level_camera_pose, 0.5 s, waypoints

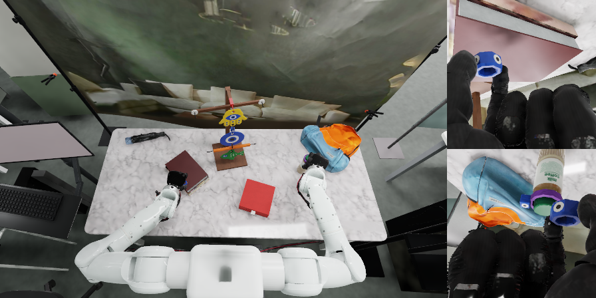R 420 1077 522, -25 93 25, -72 0 -70, 27, tips -24 -147 181, -18 -174 176, -14 -128 91, -2 -131 77, 6 -133 70. L -225 1174 458, 34 94 8, -23 0 97, 25, tips -32 147 195, -16 169 191, -29 126 96, -17 127 82, -2 122 75. Camera 1291, -1 87 49, 100 1 0
R605769381475593525428500430027t500500500i500500500m500500500r500500500l500500500 L444793364534594508477500597025t500500500i500500500m500500500r500500500l500500500

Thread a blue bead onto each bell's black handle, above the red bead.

R624776362476594525428500431018 L413792357533594508477500597016
